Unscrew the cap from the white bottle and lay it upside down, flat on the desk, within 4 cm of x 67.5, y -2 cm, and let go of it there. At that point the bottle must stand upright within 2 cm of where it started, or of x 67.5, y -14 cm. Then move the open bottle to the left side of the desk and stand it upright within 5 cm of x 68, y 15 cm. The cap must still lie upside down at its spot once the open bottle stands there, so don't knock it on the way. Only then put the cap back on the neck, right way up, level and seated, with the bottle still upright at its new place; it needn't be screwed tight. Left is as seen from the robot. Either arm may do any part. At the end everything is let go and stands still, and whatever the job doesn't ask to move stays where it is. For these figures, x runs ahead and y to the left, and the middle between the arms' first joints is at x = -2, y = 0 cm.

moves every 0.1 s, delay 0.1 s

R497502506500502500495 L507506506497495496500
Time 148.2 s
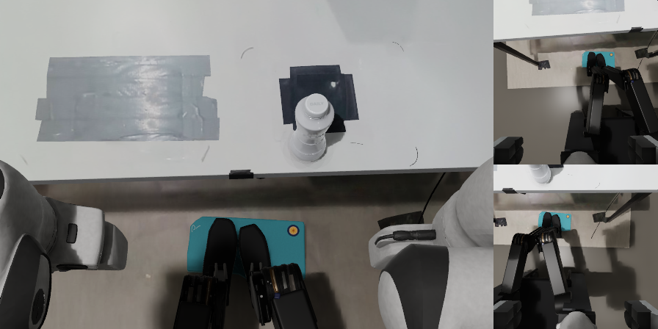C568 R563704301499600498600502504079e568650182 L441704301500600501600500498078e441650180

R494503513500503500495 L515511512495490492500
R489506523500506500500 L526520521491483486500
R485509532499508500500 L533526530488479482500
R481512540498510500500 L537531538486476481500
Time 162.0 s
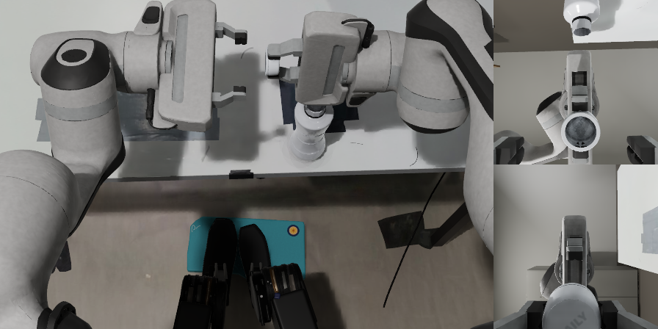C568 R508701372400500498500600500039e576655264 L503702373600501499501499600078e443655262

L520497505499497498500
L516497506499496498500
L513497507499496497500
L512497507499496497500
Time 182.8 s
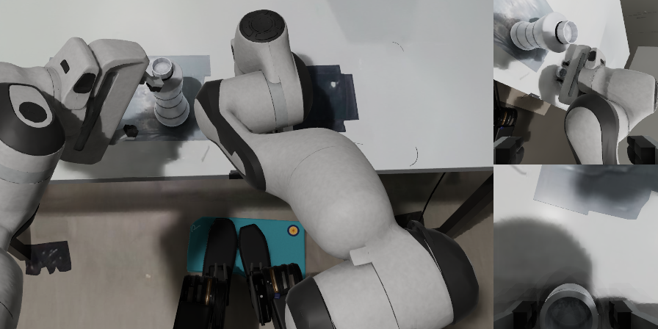C568 R507779392501600500473500596051e539684286 L464714361574562525547426548078e440643235

R500501498500500500491
R501501498500500500491
R501500498500500500495
R501499498500500500491
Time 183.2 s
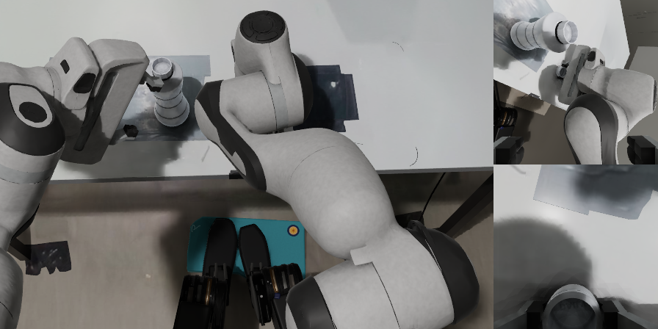C568 R507779392500600500473500596039e539684286 L464714361574562525547426548078e440643235

R501499498500500500495
R501499498500500500495
R500484498499500501495 L502500501501501498500
R500468497499500502506 L505500502503503496500
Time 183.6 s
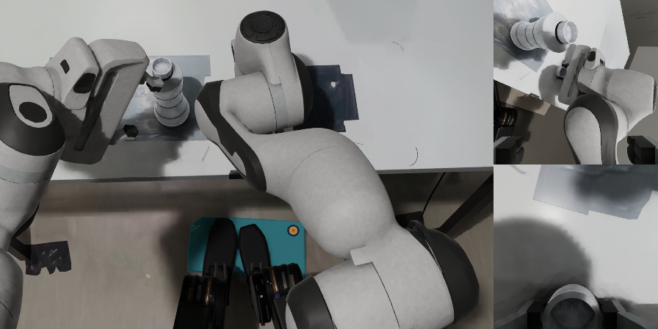C568 R507779392500600501473499596039e540683285 L464714361574562525547426548078e440643235

R498447493498501509500 L509499504505505493500
R497430488496502517500 L512499505507507489500
R496429482495503525500 L515501507509509487500
R497435478494502530500 L515503510509510486500
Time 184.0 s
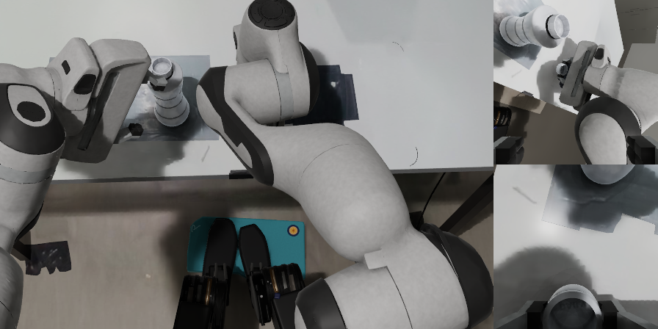C568 R505764392488599501476496597039e544677282 L467712361579556524543421543078e440644236

R497447475494502532500 L514506512510510485500
R496457474493502533500 L513506514510510485500
R494462474494501533500 L512504517511510484500
R493462476494501533500 L511502519511510484500
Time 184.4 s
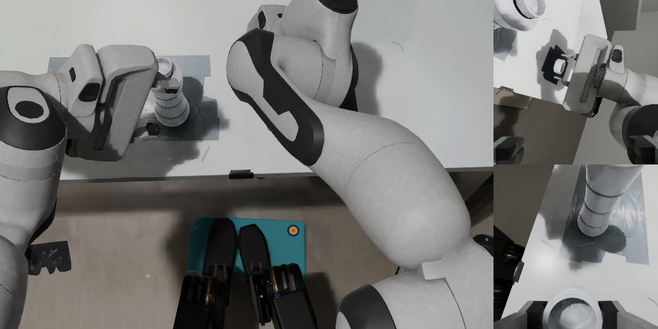C568 R504750387456590497482495598039e553668278 L473713361588543521536412533078e440645240

R492460477495501534500 L510502520512510484500
R492458478495502534500 L510502520512510484500
R493457478496502534500 L510502520512510484500
R493456478496502534500 L510502520512510484500
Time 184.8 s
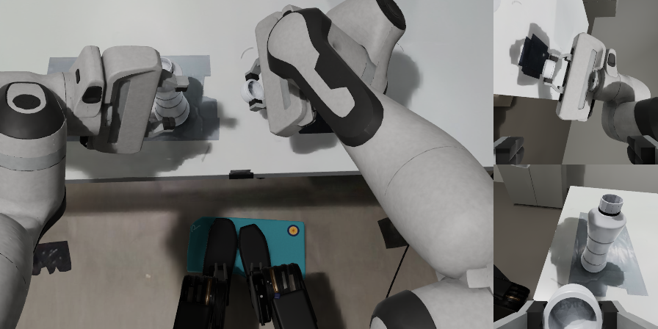C568 R502739381428569495488495599039e560663274 L478712363594529516525406522078e440647246

R493455478497502534500 L510501520512510484500
R493455479497502534500 L511501520512509484500
R494454480498502534500 L510502519511508485500
R494454480498502534500 L509502518511508486500
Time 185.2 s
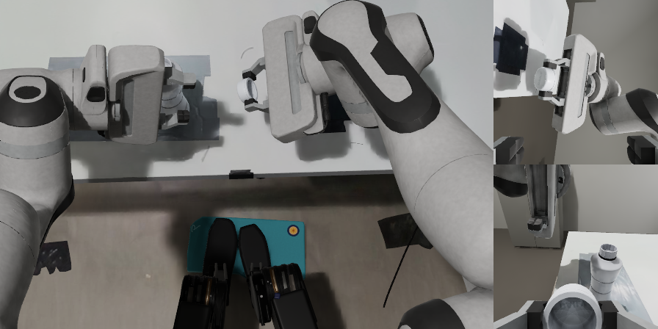C568 R500729376409541495494498600039e565659270 L482712365598516509515402512078e440650253

R495455482498503532500 L507502517510507487500
R496457483499503531500 L505501517509506488500
R497463486500502526500 L503501516508505489500
R499468489501502521500 L501501515507504490500
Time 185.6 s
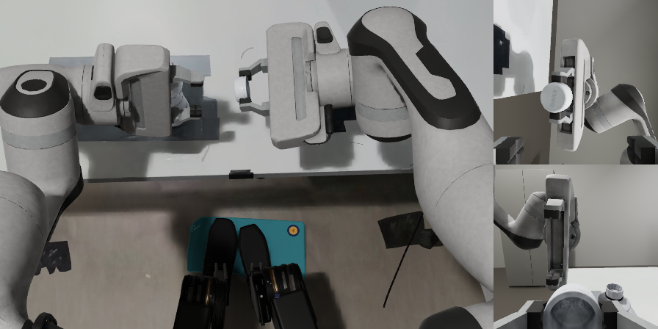C568 R498719371401513497498502600039e568657268 L485712366600507503507400506078e440652258

R500476493502501514500 L499501514506502492500
R501481496503501509500 L498501512505501493500
R501484498503500507500 L497500511505501494500
R501485499503500506500 L496500510505501494500
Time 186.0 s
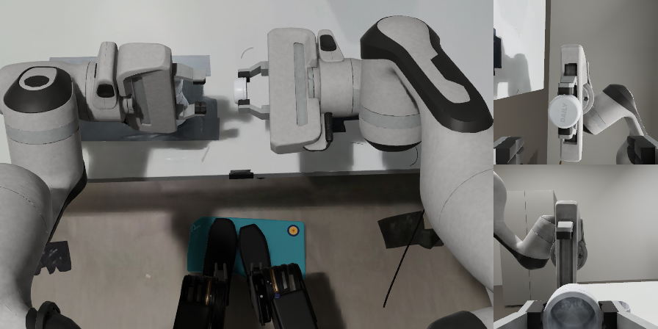C568 R498717369400505498498503600039e569657267 L486712367600504501504400504078e440654261

R501485500503500505500 L496500510504500495500
R501486500503500505500 L496502510503500496500
R502488500503500504500 L498503507502500497500
R501492500502500503500 L500502504
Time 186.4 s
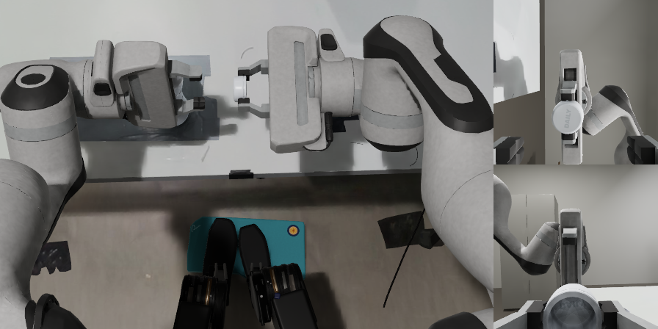C568 R498714369400502498498501600039e569656266 L484712369600500502500400500078e439655262

R501496501
L501498499
L501497498
L500498498
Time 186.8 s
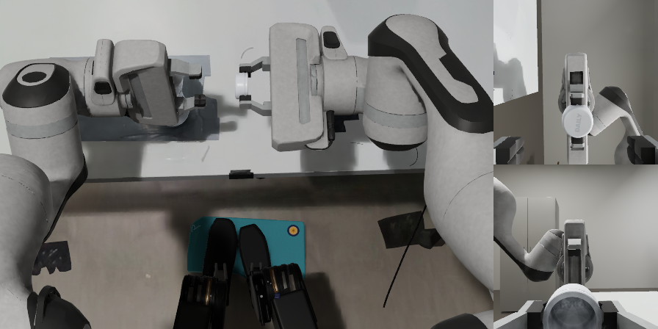C568 R498713369400500498498500600039e570656266 L485712370600499501499400500078e439656264

L500498498
L500499497
L500499497
L500499497
L500499497
L500499497
L509499498
L518499498
L526499498
L531500499
L530501500
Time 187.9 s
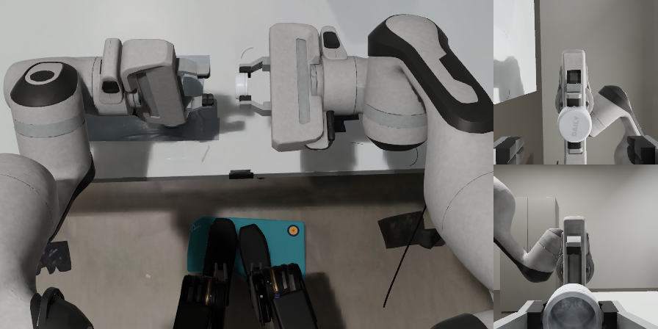C568 R498713369400500498498500600039e570656266 L490712370600498500498400499078e440656264

L526501500
L520501500
L516501500
L513501500
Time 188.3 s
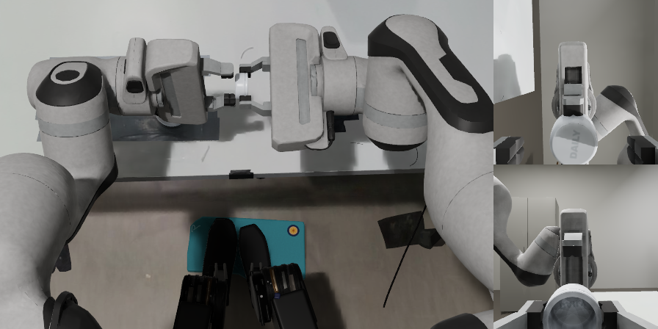C568 R498713369400500498498500600039e570656266 L497712370600498500498400499078e442656264

L512501501
L509501500499498502495
L506501500499499502495
L503500500499499501491
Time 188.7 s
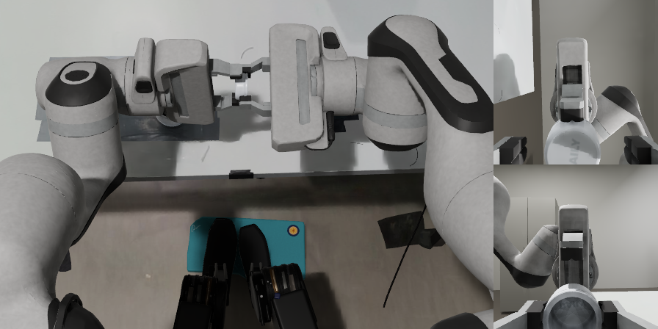C568 R498713369400500498498500600039e570656266 L500712370600499500499400499070e443656264

L502500501499499501491
L502500501499499501495
L502500501499499501491
L502500501499499501491
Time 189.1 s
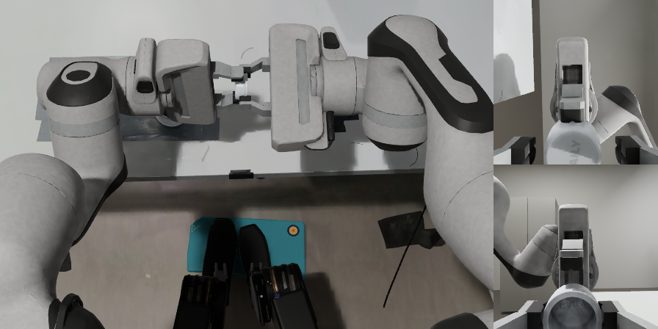C568 R498713369400500498498500600039e570656266 L500712370600499500499400499055e443656264

L502500500499499501491
L501499500499499501491
L500499499499499500491
L500499499499500500491
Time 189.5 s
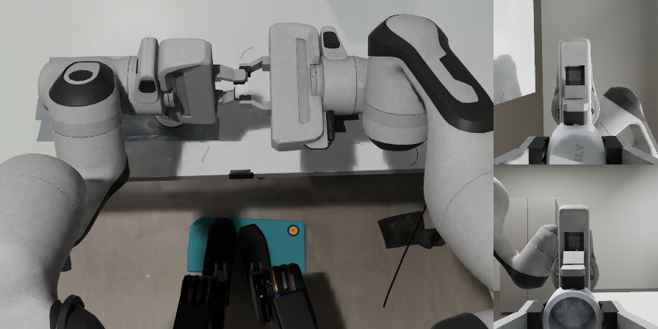C568 R498713369400500498498500600039e570656266 L500712371600500501500400500039e443656264

L500500499499500500495
L500500499499500500495
R500501500500500499521 L500500499499500500495
R500501500500500499521 L500500499499500500506
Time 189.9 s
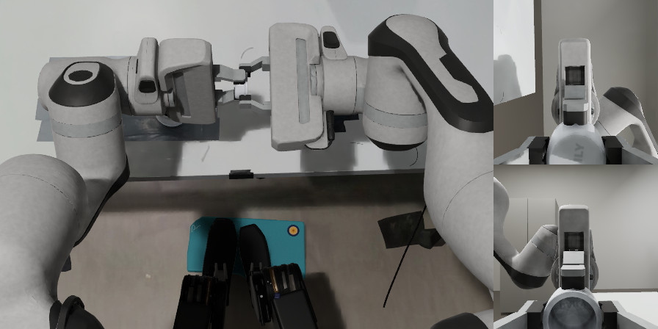C568 R498713369400500498498500600043e570656266 L500712370600500501500400500039e444656263

R508505501500500499534 L489498501498498507500
R516508503500500499521 L478496504498497513500
R528515506500501499514 L467496507496495522500
R538521508 L460496508495495529500
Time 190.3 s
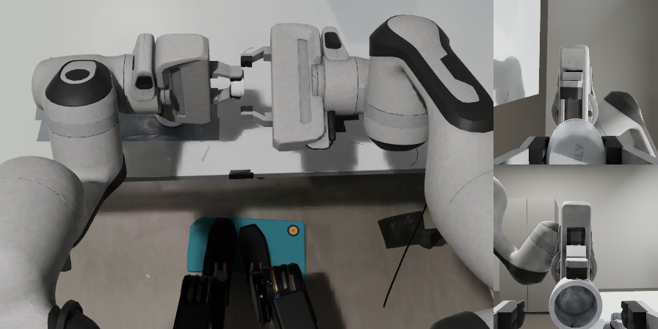C568 R500714370400500500500501600075e570657267 L496711372600508505508400505039e443654261

R536530511501501496500 L461499511494494533500
R529538515500502494500 L466502515493495535500
R512543518500503492500 L473508519493495535500
R498546521500504491500 L477513523493495535500
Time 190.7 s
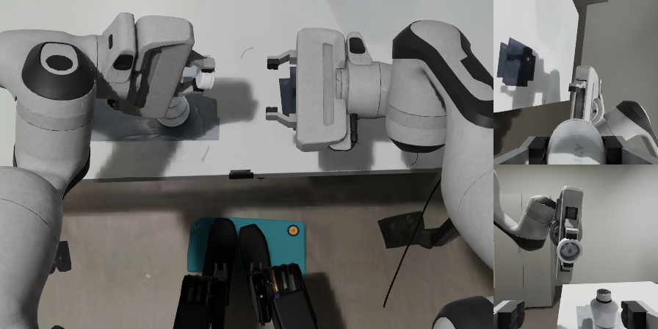C568 R510724374400503504504501600075e572660271 L485710374591541511539409516039e443651255

R487546522500505489500 L479517526493495535500
R481546522500505489500 L479519528493495535500
R477544522500505489500 L477519530493495535500
R476542522500505490500 L476520533493495535500
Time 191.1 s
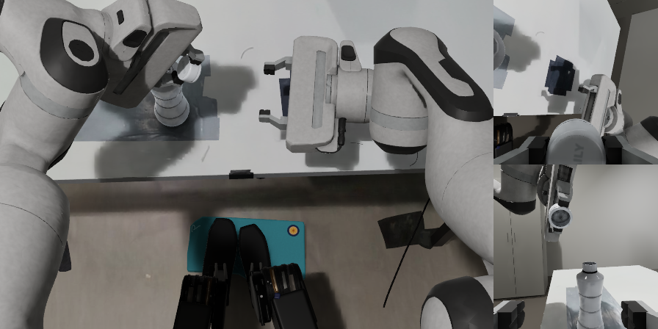C568 R505738380401512510510502599075e571665277 L479713378571569512565429528039e445651255

R473540521501504491500 L476522535492495536500
R471538520501504493500 L476524537492495536500
R470534519501503495500 L476525538492495536500
R469531518501503496500 L476526538491495536500
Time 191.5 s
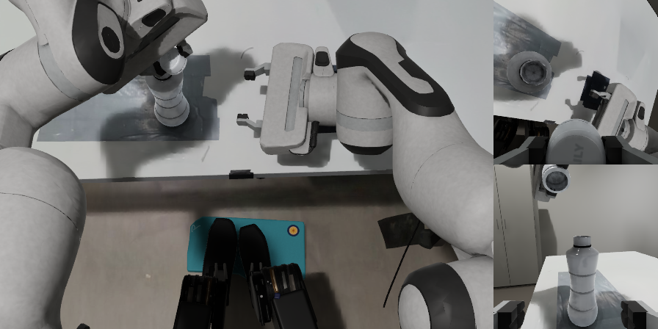C568 R496751384403520513513501599075e567672282 L472716384543590510581457539039e448653259

R471525516501503498500 L478532533491496535500
R474520515501503499500 L480537530491496533500
R479513513501503500500 L485540525493497528500
R483509512 L488540520494498524500
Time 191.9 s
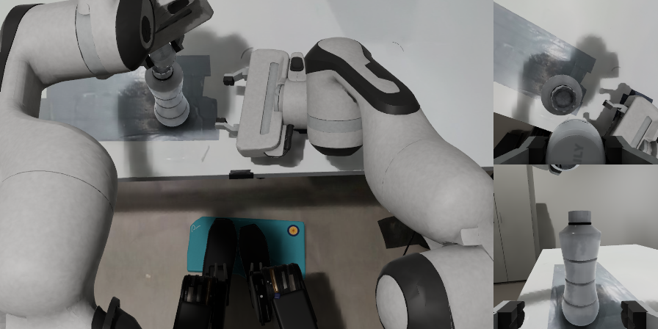C568 R487759386403521513514502599075e563677287 L467724389515599504587485548039e453659266

R490504510 L490530516495499517500
R495500508 L491519513497501512500
R499498507 L490510511498501509500
R500496506 L490506509498502507500
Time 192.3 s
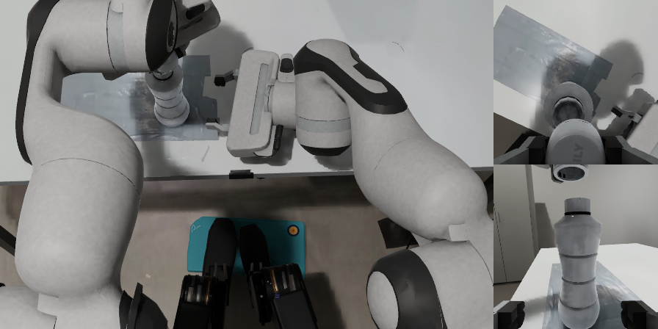C568 R485760387403521513514502599075e561680288 L467730391506600501587494550039e456663270

R500496505 L490506508498502507500
R500497505 L492507508498502507500
R500498503 L494507509499502505500
R500498501 L497506509500501503500
